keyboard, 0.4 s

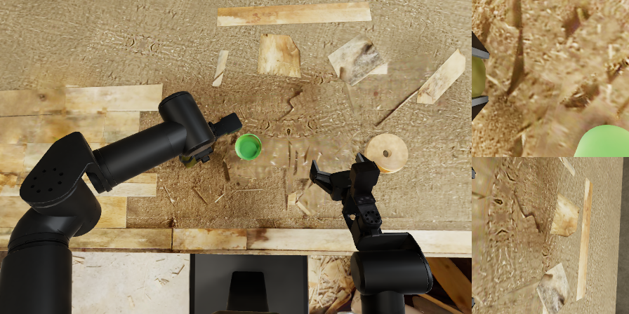R 222 729 61, -12 61 78, 99 0 16, 107. L -154 858 88, -12 99 -7, 49 0 -87, 40. Camera 875, -5 100 8, 100 5 0

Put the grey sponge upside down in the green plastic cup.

L> r9 s1 x15
